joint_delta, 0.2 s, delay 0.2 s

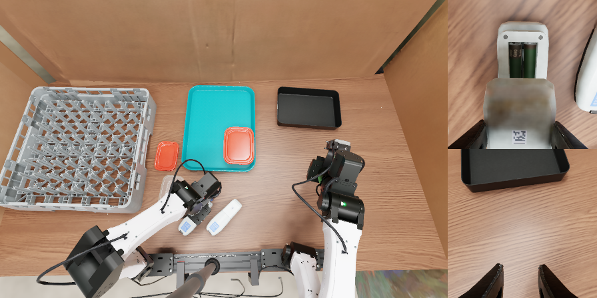R joints -16 57 54 -44 -1 0, 286 -341 234, 68 -22 -70, -29 -96 2, 21. L joints -47 88 54 -56 -1 -5, 170 69 70, -2 2 -100, -68 -73 0, 44. Camera 54 -33 945, 37 0 -93, -4 -100 -1

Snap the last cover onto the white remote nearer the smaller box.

R500500500500500500501 L500516512512499501456
